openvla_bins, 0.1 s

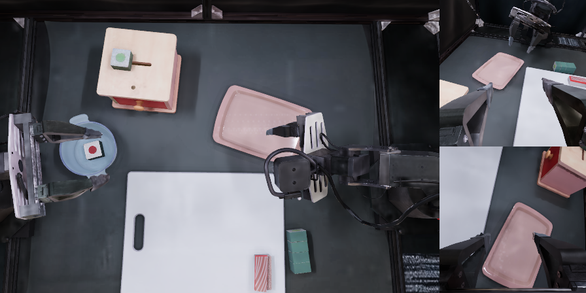R 105 7 605, -59 -8 80, -13 -97 -20, 60. L -190 15 482, 95 -14 27, 21 95 -25, 60. Camera 728, 4 -14 -99

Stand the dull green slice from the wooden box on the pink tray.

131 138 129 132 133 116 255 127 121 133 121 119 120 255
